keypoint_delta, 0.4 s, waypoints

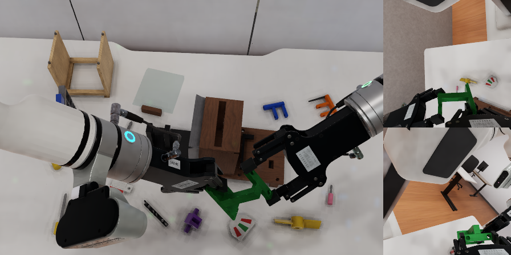R 91 486 175, -82 41 -40, -57 -65 50, 52. L 35 517 178, 71 71 2, -71 71 1, 7. Camera 776, 0 89 46, 100 0 0

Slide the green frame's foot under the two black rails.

R501501500493491507508508493 L500500500490510501511489501
